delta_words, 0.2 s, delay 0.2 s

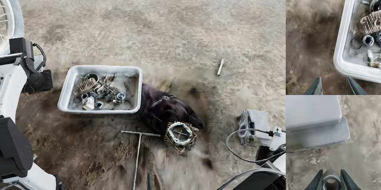R 441 766 281, 19 85 49, 94 -2 -34, 20. L -363 642 495, -9 91 40, 97 0 23, 30. Camera 830, 0 81 58, 100 0 0

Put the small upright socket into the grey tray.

R left 64 up 27 away 3 ccw 1 close 5 L right 0 tipaway 0 close 1
